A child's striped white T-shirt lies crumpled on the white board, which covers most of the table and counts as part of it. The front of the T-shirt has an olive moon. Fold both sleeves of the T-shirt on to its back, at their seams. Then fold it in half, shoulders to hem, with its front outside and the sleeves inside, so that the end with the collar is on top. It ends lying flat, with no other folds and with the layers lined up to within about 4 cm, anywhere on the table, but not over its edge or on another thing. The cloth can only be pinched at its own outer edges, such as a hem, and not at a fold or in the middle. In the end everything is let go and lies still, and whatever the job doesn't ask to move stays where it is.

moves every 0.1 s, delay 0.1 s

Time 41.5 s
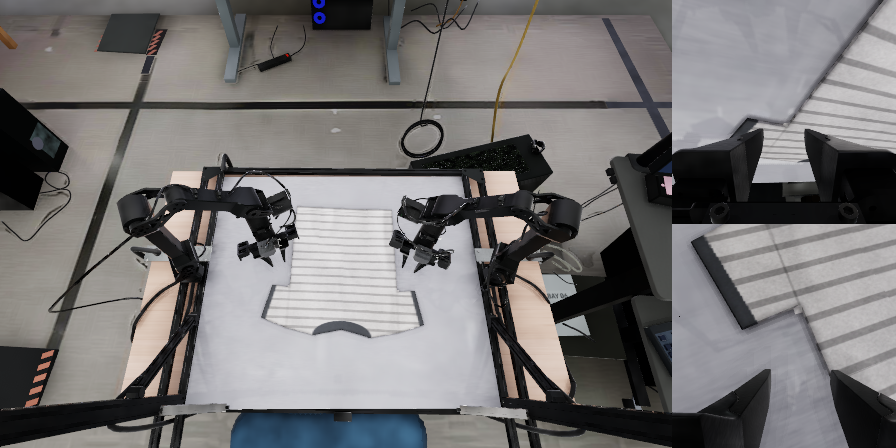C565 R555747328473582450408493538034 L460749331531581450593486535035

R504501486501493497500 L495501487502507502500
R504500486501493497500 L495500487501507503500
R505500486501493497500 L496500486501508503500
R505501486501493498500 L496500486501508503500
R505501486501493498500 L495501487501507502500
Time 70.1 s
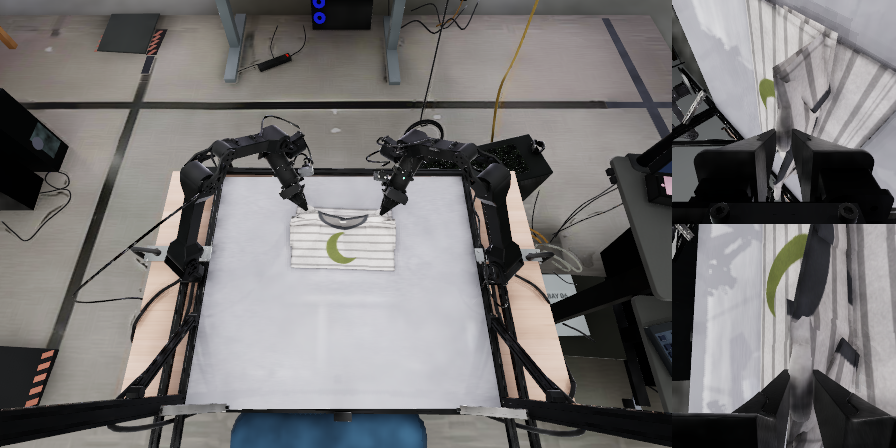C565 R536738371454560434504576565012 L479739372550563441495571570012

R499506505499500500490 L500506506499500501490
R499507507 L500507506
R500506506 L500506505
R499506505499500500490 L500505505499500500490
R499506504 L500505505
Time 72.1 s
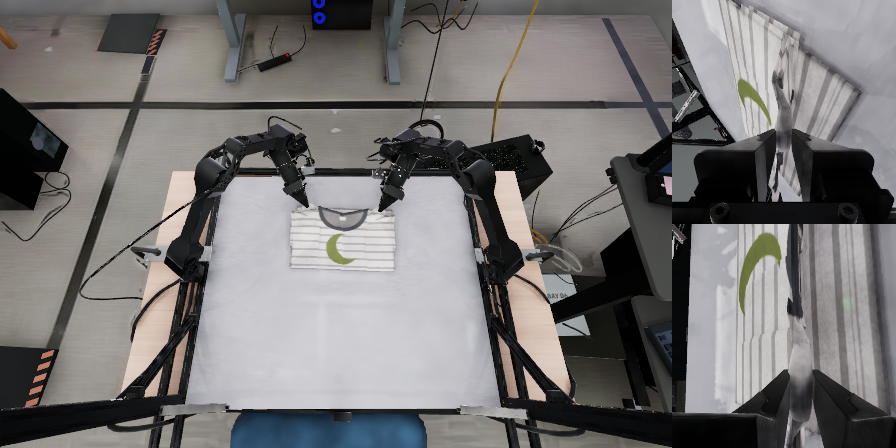C565 R536747378455557431506579561012 L479748379549561437493574567012

R499500501500500500523 L500500501499500500523
R499500501500500500523 L501499500499500500523
R499500500500500500518 L500499500500500500518
hold
hold
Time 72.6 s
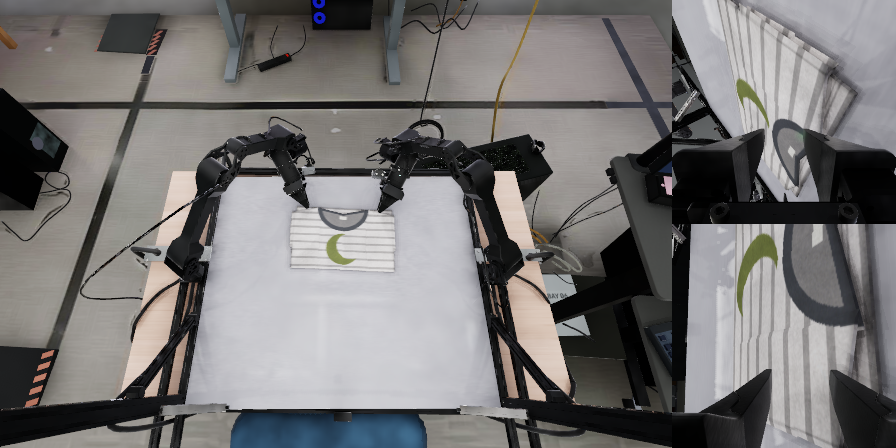C565 R536748378455557431506579561033 L479749379548561437493574566033

hold
hold
hold
hold
hold
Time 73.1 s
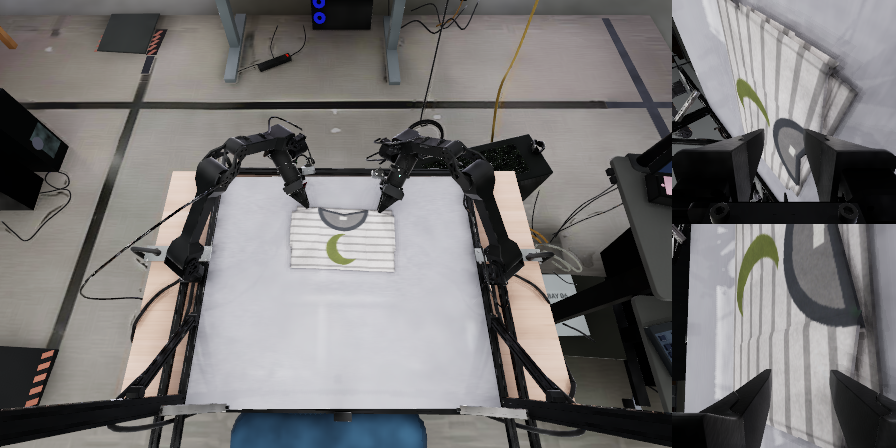C565 R536748378455557431506579561033 L479749379549561437493574567033

hold
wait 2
R508485500 L492485500
R517470500 L484470500
R524465500502500503500 L476466501502499497500
R527470499505499505500 L473470501505500494500
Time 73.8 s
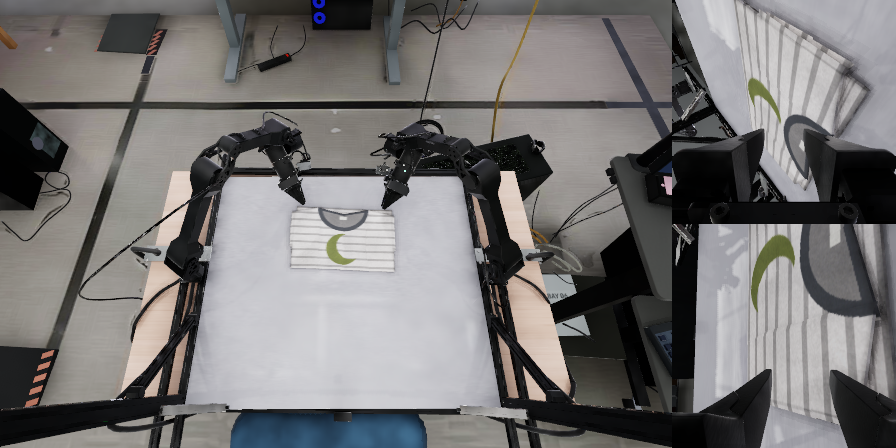C565 R540740378454557431506579561033 L475741379549560437494574566033

R531472499509500509500 L468472501509500491500
R535472500511500512500 L466472501511500488500
R538472500512500513500 L463471500512500487500
R538471500512500513500 L462471501512500487500
R523482499507500508500 L477483500507500492500
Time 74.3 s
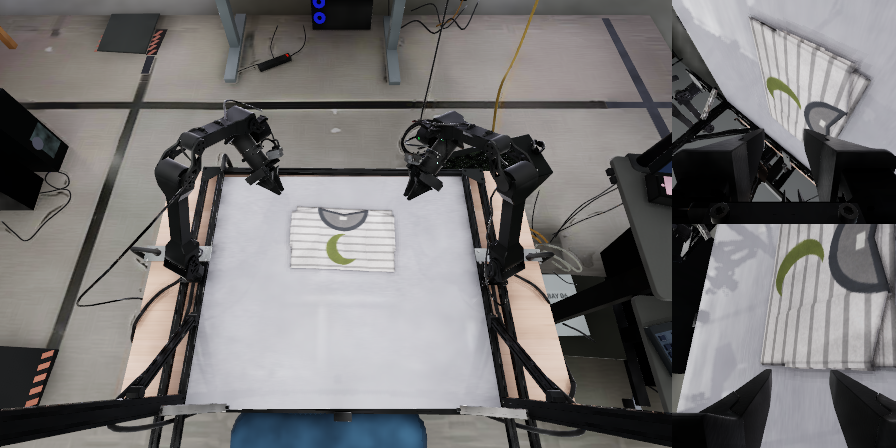C565 R558723379442558442490565575033 L457724381562560449508560580033

R508494499503500503500 L493495500502500497500
L501501498
hold
hold
hold
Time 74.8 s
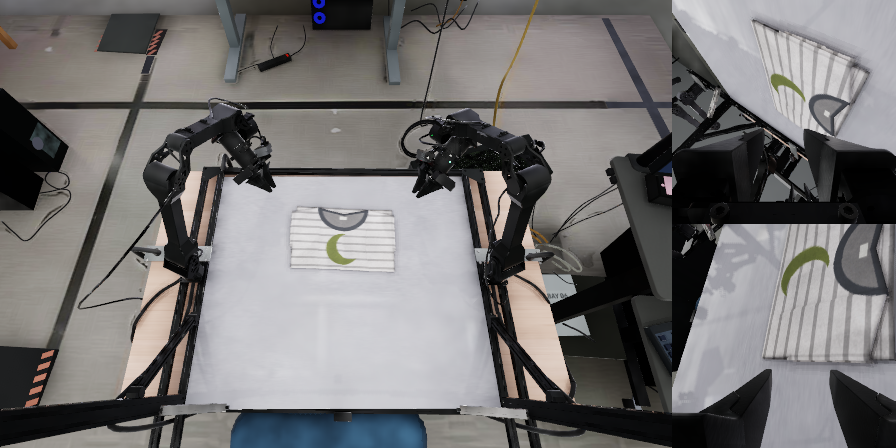C565 R560721379441558444488563577033 L455723381564559450509558581033

hold
hold
hold
hold
hold
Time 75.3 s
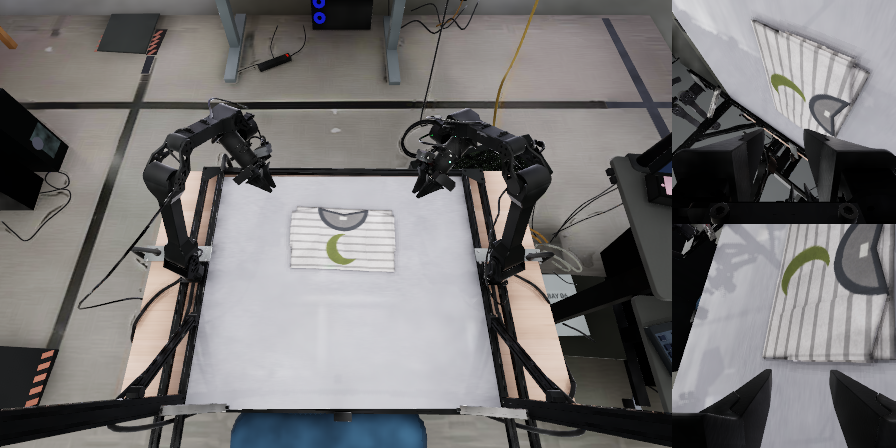C565 R560721379441557444488563577033 L455723381564559450509558581033

hold
hold
hold
hold
hold
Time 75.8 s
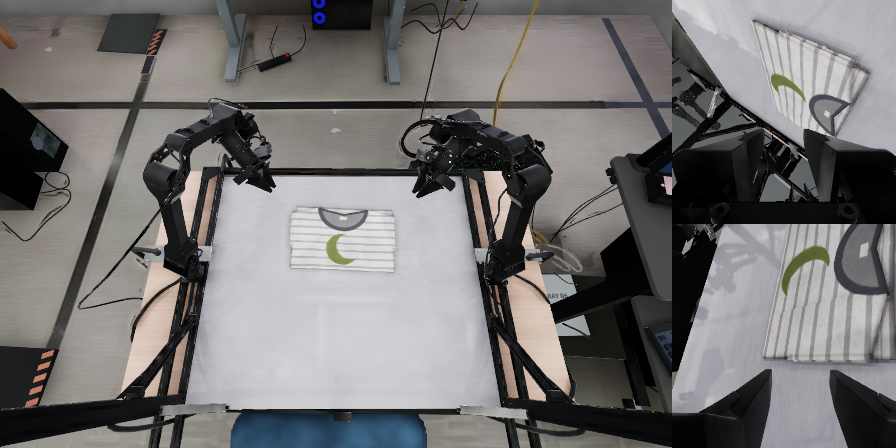C565 R560721379441557444488563577033 L455723381564559450509558581033

done
